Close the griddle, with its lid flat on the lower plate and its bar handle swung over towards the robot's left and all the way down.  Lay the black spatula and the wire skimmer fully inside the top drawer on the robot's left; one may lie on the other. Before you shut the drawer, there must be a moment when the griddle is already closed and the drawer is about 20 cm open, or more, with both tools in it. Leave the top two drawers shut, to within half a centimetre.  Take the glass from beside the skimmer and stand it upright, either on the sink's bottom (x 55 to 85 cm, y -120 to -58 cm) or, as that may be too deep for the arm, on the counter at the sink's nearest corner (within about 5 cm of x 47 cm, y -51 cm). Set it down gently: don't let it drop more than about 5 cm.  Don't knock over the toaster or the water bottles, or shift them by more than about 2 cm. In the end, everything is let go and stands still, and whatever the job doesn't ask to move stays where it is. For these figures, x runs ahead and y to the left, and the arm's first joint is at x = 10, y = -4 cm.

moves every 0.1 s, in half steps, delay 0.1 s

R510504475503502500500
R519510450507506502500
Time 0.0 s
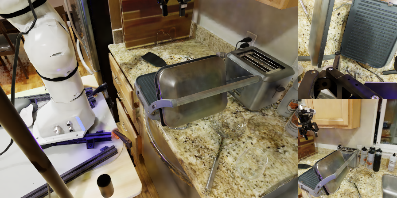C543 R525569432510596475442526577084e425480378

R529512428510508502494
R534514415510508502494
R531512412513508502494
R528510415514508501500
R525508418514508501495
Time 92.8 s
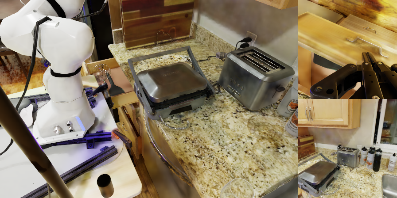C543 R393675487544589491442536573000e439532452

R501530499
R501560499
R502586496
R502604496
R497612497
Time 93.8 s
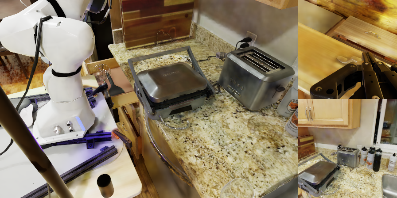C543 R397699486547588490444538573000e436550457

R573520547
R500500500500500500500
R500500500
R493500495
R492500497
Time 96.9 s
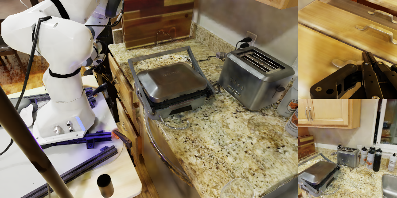C543 R446705508557582495450539577000e451555456

R572484543502492493500
R566486540502492496500
R565490535502494496500
R565492533502494496500
R554494526500494497500
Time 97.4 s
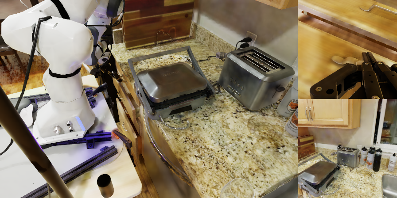C543 R454704513560580497452540578000e452555455

R554494526500494497500
R554494526500494497500
R554494526500494497500
R528498515500494497500
R500504503500494497500
R485508495500494497500
R460518483500494497500
R438526470
R438528467
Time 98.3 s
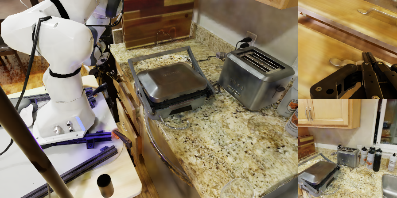C543 R451705513561579498451540577000e450556456

R450548472498498504500
R467568479498498510500
R486562488498498510500
R494580497498498513500
R496592501499498517500
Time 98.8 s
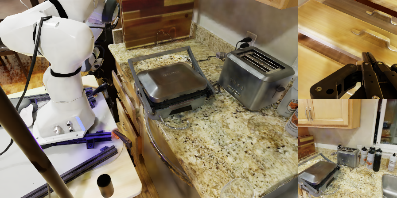C543 R442713508560580498449540576000e446562457

R497580506499498517500
R497590506498498518500
R495596507496496520500
R497580508498494518500
R505588512496494520500
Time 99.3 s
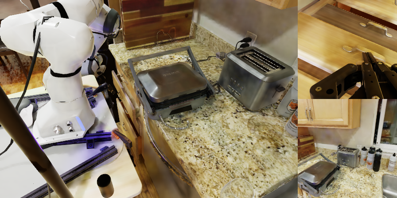C543 R441726507555583497448538576000e446573456

R512592516496494520500e499580482
R537574529496494517500e506566483
R559554538498496513500
R563530542501496510500
R559516544501496510500
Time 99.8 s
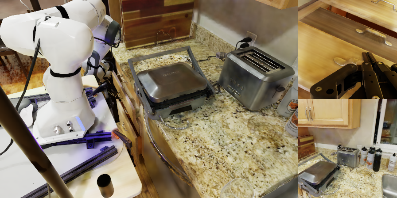C543 R447738508550586496445536575000e447583453

R566506543501496507500
R569502543500496506500
R570500541e510512493
R569500540e506512495
R552500533
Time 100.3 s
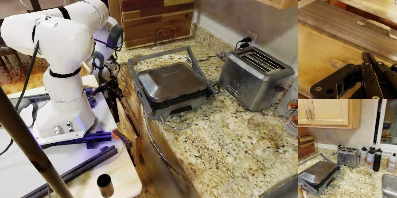C543 R455739513547588495444534575000e450586452

R549496533503494497500
R547492533504494496500
R547490533504494496500
R519482521504494496500
R491476508504494496500
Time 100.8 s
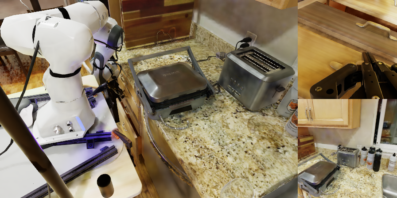C543 R455740513545589494443534575000e450587451

R472472499504494496500
R447464486503496497514
R431458471
R432456464
R442422463500498497518
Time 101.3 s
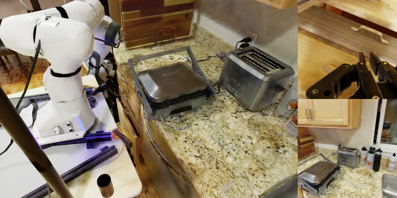C543 R447739512546589496443533575013e446584453

R455392465499498499516
R465360467499498499540
R473340468499498499533e502326517
R490370468499498499526e504358510
R502408466497500497517
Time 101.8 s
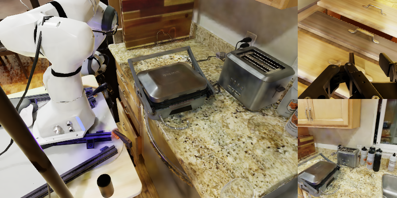C543 R436724510546589498442532575047e443570457

R510448464496502498508
R511474465
R511484471
R511486476
R509484486
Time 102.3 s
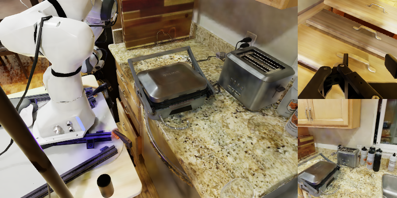C543 R436717507548588497442534574060e443560457

R504486496
R500490500
R499496501
R496502501
R496506501
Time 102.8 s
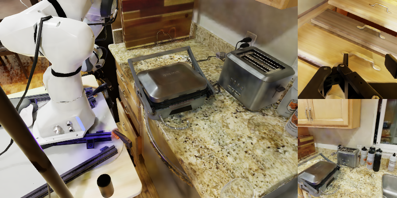C543 R437714505548588496443535574060e443557457

R496508501
R497508503
R497506503
R499506501
R499506501
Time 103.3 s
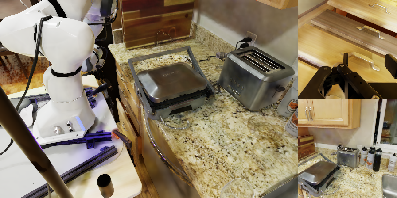C543 R437714505547588497442534574060e444557457

R499506501
R499506501
R499506501
R499506501
R500506503
R500504503
R500502506
R500502506
R498500504
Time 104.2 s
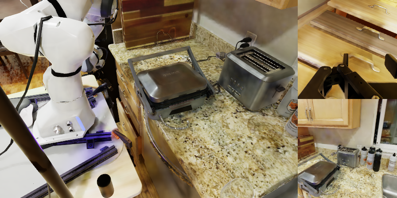C543 R437715505547588496442534574060e444557457

R499500501
hold
hold
hold
hold
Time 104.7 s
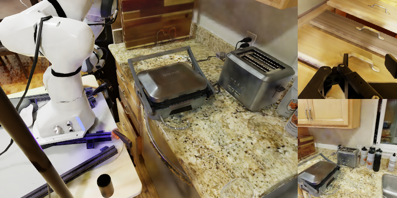C543 R437715506547588497442534574060e444558457

hold
hold
hold
hold
hold
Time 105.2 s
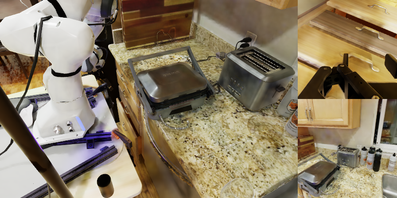C543 R436715506547588497442534574060e444558457

hold
hold
hold
hold
hold
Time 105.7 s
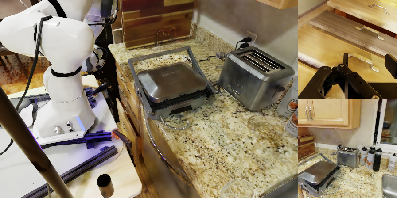C543 R436715506547588497442534574060e444558457

done
